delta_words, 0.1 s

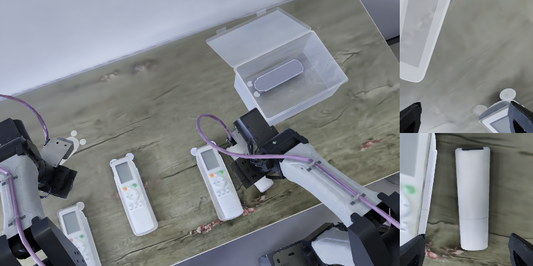R 130 967 241, -10 99 13, 81 0 59, 73. L -355 975 199, -2 100 1, 95 2 -30, 74. Camera 1047, 0 95 32, 100 0 0

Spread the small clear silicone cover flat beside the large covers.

R right 17 down 3 near 6 tipnear 1 ccw 2 open 1 L left 9 down 5 away 23 tipnear 1 cw 10 tipright 1 close 1
